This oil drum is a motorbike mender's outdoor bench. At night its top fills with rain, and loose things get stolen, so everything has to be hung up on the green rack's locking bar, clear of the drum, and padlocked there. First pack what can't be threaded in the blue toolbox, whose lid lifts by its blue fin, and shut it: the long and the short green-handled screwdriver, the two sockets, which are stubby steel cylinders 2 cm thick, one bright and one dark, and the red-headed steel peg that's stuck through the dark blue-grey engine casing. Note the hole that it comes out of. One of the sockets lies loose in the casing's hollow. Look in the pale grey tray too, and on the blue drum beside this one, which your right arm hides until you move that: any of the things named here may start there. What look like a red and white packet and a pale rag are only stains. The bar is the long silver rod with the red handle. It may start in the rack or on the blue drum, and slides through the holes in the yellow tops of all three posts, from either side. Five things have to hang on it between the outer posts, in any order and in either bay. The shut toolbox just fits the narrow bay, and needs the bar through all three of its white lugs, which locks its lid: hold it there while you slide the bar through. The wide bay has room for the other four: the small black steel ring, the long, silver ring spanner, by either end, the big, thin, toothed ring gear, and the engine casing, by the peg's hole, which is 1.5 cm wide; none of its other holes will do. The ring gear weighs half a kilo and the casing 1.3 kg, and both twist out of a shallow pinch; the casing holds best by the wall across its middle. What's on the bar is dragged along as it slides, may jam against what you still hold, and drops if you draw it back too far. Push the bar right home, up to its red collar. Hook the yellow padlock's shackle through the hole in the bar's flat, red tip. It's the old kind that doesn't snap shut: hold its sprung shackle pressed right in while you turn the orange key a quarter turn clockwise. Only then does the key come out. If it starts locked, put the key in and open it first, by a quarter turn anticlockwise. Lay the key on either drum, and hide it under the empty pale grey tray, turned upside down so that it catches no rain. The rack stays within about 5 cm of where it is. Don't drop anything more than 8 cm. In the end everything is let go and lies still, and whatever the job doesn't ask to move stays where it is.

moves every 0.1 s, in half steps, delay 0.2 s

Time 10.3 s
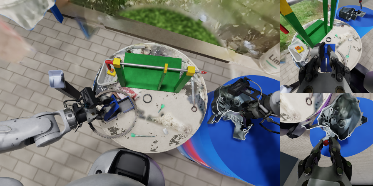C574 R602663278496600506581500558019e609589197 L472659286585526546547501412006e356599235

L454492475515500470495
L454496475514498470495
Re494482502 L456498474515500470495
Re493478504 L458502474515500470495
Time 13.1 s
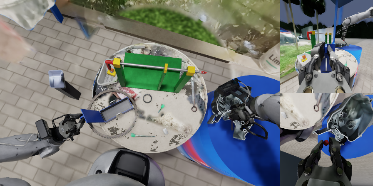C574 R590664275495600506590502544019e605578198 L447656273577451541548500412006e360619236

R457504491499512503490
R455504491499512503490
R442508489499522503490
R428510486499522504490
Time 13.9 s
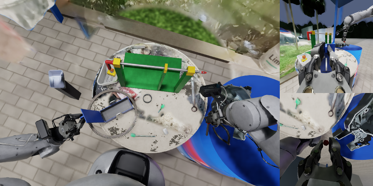C574 R568667271492599507598507518019e604577200 L447656272577451541547500412006e360619236

R427506490495520504490e493512530
R426504492495522504490e492516534
R425504495495522504490
R425500497492520502490
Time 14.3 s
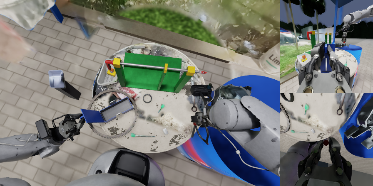C574 R553667270490599506599510500019e602578206 L447656272577451541547500412006e360619236

R424498499492522502490
R429498502492520502490
R429498502492520502490
R427496503492522502490
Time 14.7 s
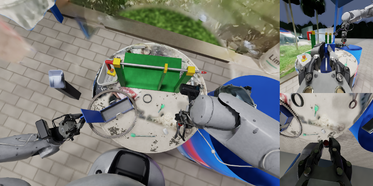C574 R538667269489599502598511483019e597579214 L447656272577451541547500412006e360619236

R427496501492520502490e443454544
R434494505492520501490e429438542
R437492508493522498490
R438494510493522498490
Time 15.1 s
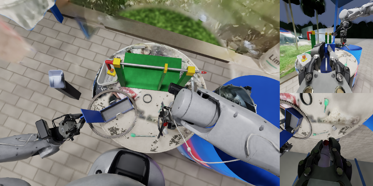C574 R523666269485599498593513465019e588575223 L447656272577451541547500412006e360619236

R434496505494520500490e433466532
R432494505494522500490e428466530
R437494506493520498490
R434498511494520500490
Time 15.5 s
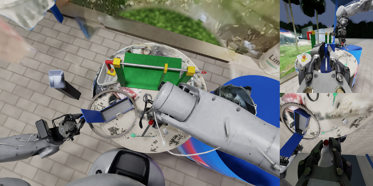C574 R509665270484598494585511448019e575568230 L447656272577451541547500412006e360619236

R430500512492524501490
R438500510494520500490e411462510
R447512524494522500490e404470510
R454522538492528496490
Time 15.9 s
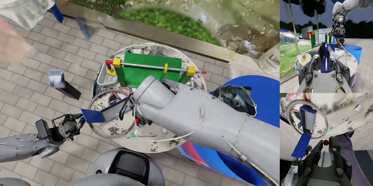C574 R495664271480598491575509434019e561565234 L447656272577451541547500412006e360619236

R466522532495520497490
R476530535494516500490
R479540547492522501490e450534527
R480546549491524499490e450540527
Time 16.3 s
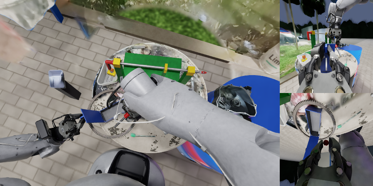C574 R487668278479597489563505423019e547565238 L447656272577451541547500412006e360619236

R484552541493518498490
R486556536494516500490
R491548524496512499490
R495544512497506499490
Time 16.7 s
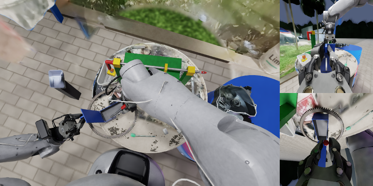C574 R484678287478597488551501414019e540573243 L447656272577451541547500412006e360619236

R497540505e514542517
R498536501e519542515
R493520498
R496516499
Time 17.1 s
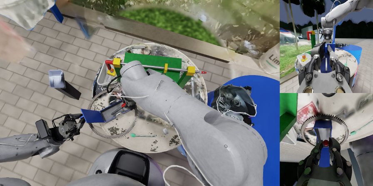C574 R484686289479597488549500413019e539580246 L447656272577451541547500412006e360619236

R498516501
R499518498
R499516498e514522506
R500516500e516524505
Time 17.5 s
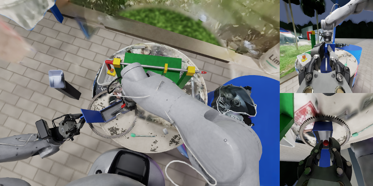C574 R483689289478597488548500412019e540584247 L447656272577451541547500412006e360619236

R497514499
R499512498
R500506500
hold
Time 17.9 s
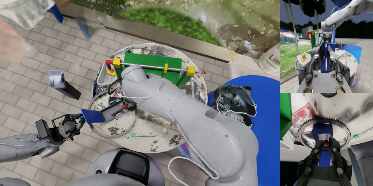C574 R483691289478597487548499413019e542587248 L447656272577451541547500412006e360619236

hold
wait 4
R500500500500500500514
R500500500500500500509
R500500500500500500506
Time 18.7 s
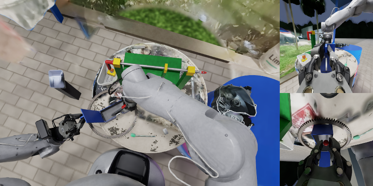C574 R483692289478597487548500412020e542587248 L447656272577451541547500412006e360619236

hold
hold
hold
R500466500
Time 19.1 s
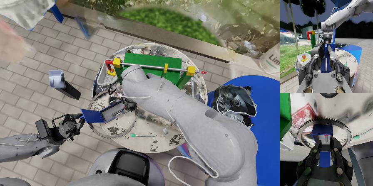C574 R483692289478597487548500412027e542586247 L447656272577451541547500412006e360619236

R500430500
R499410504
R501410504
R486432482504510507500e520446477
R469454462506522513500e527446474
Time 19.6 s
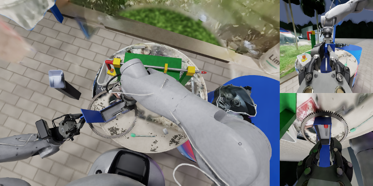C574 R483677289478597486548499412027e544578245 L447656272577451541547500412006e360619236

R472472452501518510500
R503496451501518508500
R519516443499524517500e611538491
R528524438497522516500
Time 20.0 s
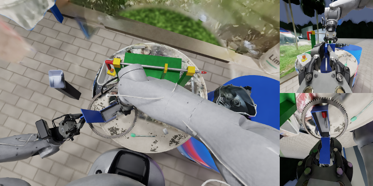C574 R479671282470595495535506406027e554574242 L447656272577451541547500412006e360619236

R537526444499520511500
R542530447501520510500
R545532443499520511500e591550468
R528520464497512505500e569554480
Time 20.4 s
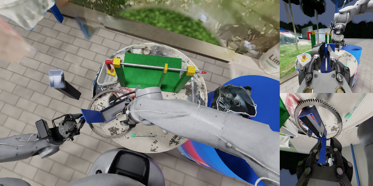C574 R486677271460592501518509402027e571580238 L447656272577451541547500412006e360619236

R521520460499512509500
R524524457506516511500
R531530446503514510500
R524522458501510508500e552544466
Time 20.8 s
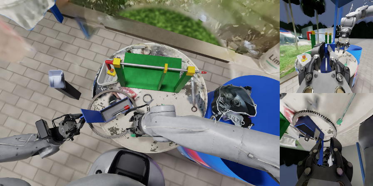C574 R492681264456589508507513401027e584587233 L447656272577451541547500412006e360619236

R512524471502508506500e539550477
R501526479502508506500
R499524477
R501520483501502502500
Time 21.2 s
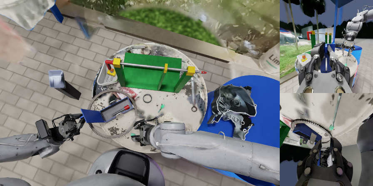C574 R495686258452587513500515401027e591594228 L447656272577451541547500412006e360619236

R500516487503504503500
R500514487e510522492
R502514487
R501512489501502502500
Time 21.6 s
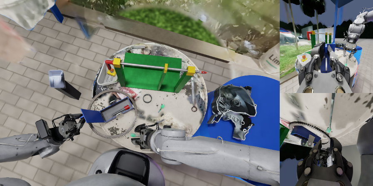C574 R495690255451586516498517401027e593597227 L447656272577451541547500412006e360619236

R499512490
R499508492
R501504496
hold
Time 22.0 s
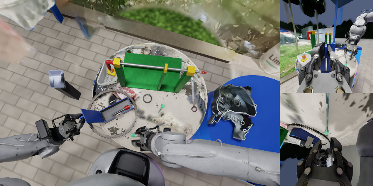C574 R495692254451586516497517402027e594600226 L447656272577451541547500412006e360619236

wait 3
R490514501501502502509
R484526503501502502509
R484530501498500501506
R490516501
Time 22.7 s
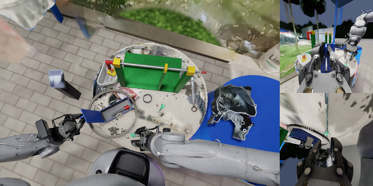C574 R494694254450585517496518402034e593602227 L447656272577451541547500412006e360619236

R492512502
R492514502
R490516503
R490514503
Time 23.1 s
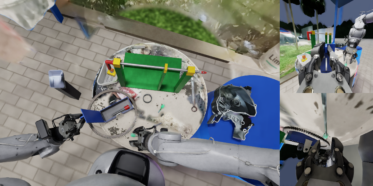C574 R492698255450585517496517402035e591604230 L447656272577451541547500412006e360619236

R492514502
R492514502
R494510502
R496504501
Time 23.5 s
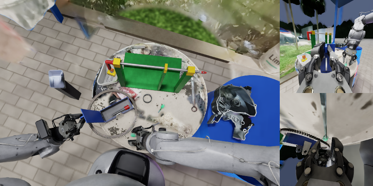C574 R490700255450585517496517402035e589606231 L447656272577451541547500412006e360619236

hold
hold
hold
R498500501500500500465
R500500500500500500465
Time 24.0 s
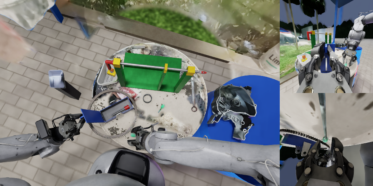C574 R490701255450585516496517402035e588607232 L447656272577451541547500412006e360619236

R500500500500500500478
R500500500500500500484
R500500500500500500484
R500500500500500500484
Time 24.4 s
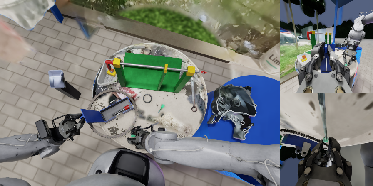C574 R490701255450585516496517402018e589606231 L447656272577451541547500412006e360619236

R508472498
R517446494
R522430497
R523428499
R513454502
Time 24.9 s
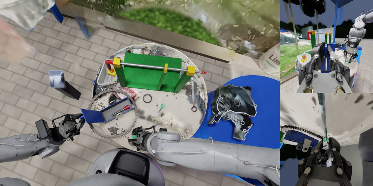C574 R492693254450585516497516401018e592602229 L447656272577451541547500412006e360619236

R506482504e511500488
Re506508494
hold
hold
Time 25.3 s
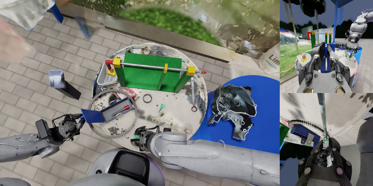C574 R494687254450585517496517402018e594599226 L447656272577451541547500412006e360619236

hold
R478490518497490499490
R457482537494480496490
R451478550497480497490
R451478550497480497490e449506544
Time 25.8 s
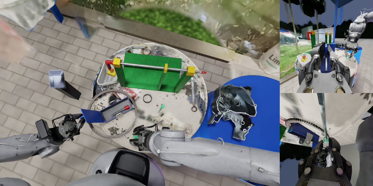C574 R490686256450586510503513401018e591599229 L446656272577451541547500412006e360619236

R448478548494478496490e445512543
R448478546493480498490
R446480547493480498490
R446480549495480497490
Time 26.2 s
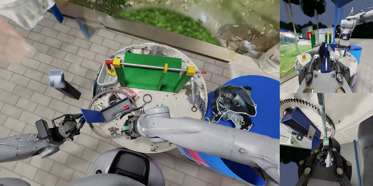C574 R481682265452588498519509402018e580599238 L446656272577451541547500412006e360619236

R448480546495482497490e433516534
R444484541494480500490e428524532
R435488540492478502490
R438490537494480502490
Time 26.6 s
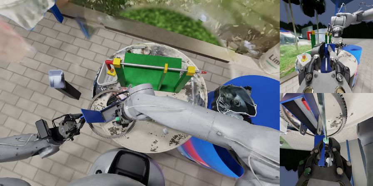C574 R472678274455588487534503406018e566600245 L446656272577451541547500412006e360619236

R442510529494484502490
R450526522497486503490
R464524512497490503490
R480526504e458478505
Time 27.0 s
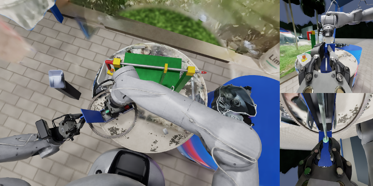C574 R461680280456587478547501412018e552603249 L446656272577451541547500412006e360619236

R505532509503498495490
R503530503
R497518499
R497514499
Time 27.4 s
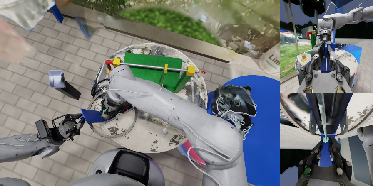C574 R459685281456586476548500412018e546604250 L446656272577451541547500412006e360619236

R498514501
R498516501
R498516501
R498516501e490496501
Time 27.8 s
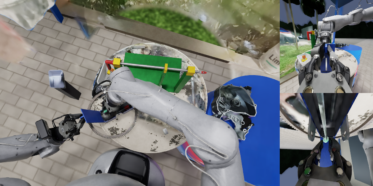C574 R459688281456586476548500412018e545606250 L446656272577451541547500412006e360619236

R498516501e488492502
R503510501
R501504502
hold
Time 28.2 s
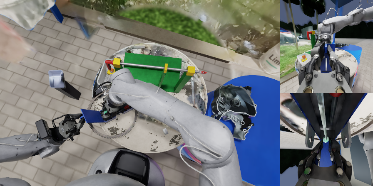C574 R459691281456586475548500412018e544606250 L446656272577451541547500412006e360619236

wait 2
R499498503502500499514
R499498503502500499509
R500500500500500500506
hold
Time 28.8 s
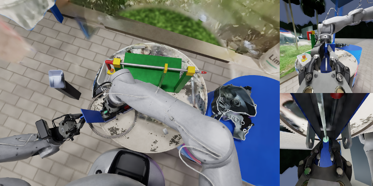C574 R459690281456586476548500412026e543606250 L446656272577451541547500412006e360619236

hold
hold
R500466500
R500430500
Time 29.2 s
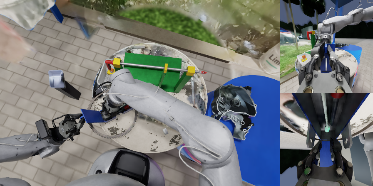C574 R459690281456586476548500412026e544604250 L446656272577451541547500412006e360619236

R502410506
R502410506
R532452502510498491500
R566496502517494482500
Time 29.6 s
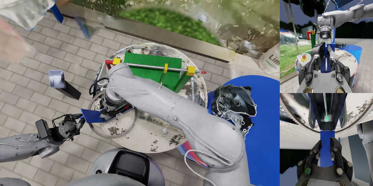C574 R458675280455586475548499412026e546596249 L446656272577451541547500412006e360619236

R573514497517494482500
R571512498517494482500
R572510496517494482500
R570510496516494484500
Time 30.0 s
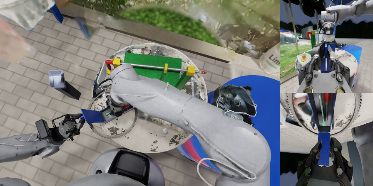C574 R471676280467593484552504415026e551587247 L446656272577451541547500412006e360619236

R572510496516494484500
R575512497516494484500e523458480
R573512497516492484500e517456480
R577510503517492482500
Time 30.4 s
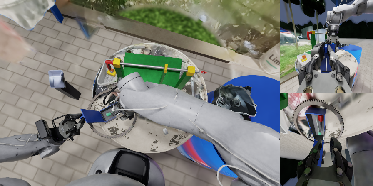C574 R485679279478597494556508418026e557581244 L446656272577451541547500412006e360619236

R575510503518492484500
R571510504516492484500
R570512507517490486500
R571512513518488486500
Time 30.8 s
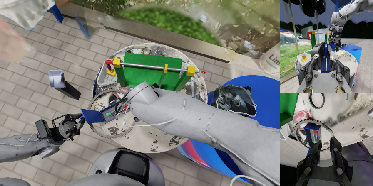C574 R500682280491599506563510423026e562575241 L446656272577451541547500412006e360619236

R569510511515490487500e518480484
R568510514515490489500e517480482
R569510518518488490500
R561510512514488491500
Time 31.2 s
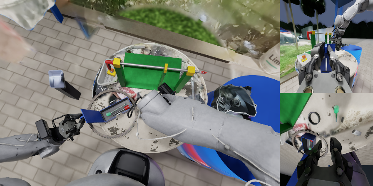C574 R514684283499598518571514431026e566573238 L446656272577451541547500412006e360619236

R542506507509492495500
R530510507506496498500
R524516509504496499500
R521518508504496499500
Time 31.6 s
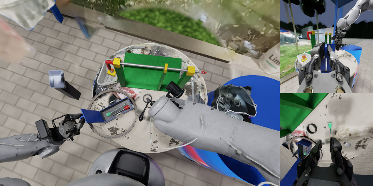C574 R523686286501596526576516437026e571573236 L446656272577451541547500412006e360619236

R517516507
R514514504502498499500
R510510505503498497500
R510510505
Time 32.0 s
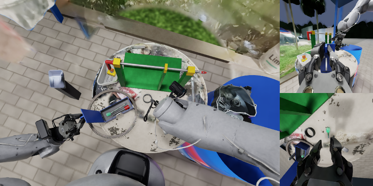C574 R526689287502596528578517440026e572574236 L446656272577451541547500412006e360619236

R510510505502498499500
R510510505502498499500
R508506504
R503502501
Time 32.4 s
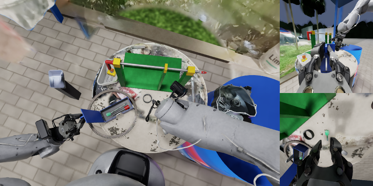C574 R528691288502595530579516441026e572575236 L446656272577451541547500412006e360619236

hold
hold
hold
R502516506502500499510
R503530510502500499510
